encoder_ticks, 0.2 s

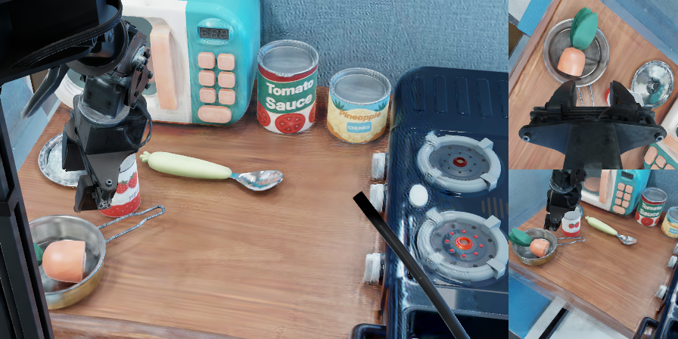R joints 10 2 34 25 45 47, 272 102 103, 7 32 -95, 80 55 24, 36. Camera -208 -164 590, 72 17 -67, 23 -97 0
2166,2074,2435,2338,2563,2582,36

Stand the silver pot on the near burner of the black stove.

2150,2080,2444,2330,2526,2534,36
